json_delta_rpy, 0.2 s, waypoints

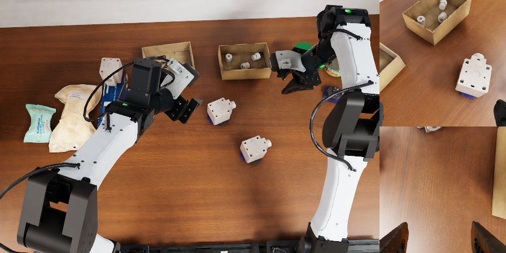R 446 -231 118, -7 45 -89, 100 8 -3, 52. L 405 42 161, 51 -57 -65, -74 -67 1, 89. Camera 19 37 900, 36 0 -93, -3 -100 -1

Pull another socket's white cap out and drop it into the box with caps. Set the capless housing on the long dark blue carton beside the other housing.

{"right": {"position": {"x": 1.8, "y": 45.5, "z": 7.4}, "rotation": {"roll": 2.8, "pitch": -2.4, "yaw": 8.4}}, "left": {"position": {"x": -20.0, "y": -30.5, "z": -9.7}, "rotation": {"roll": -3.8, "pitch": -2.7, "yaw": -8.4}}}
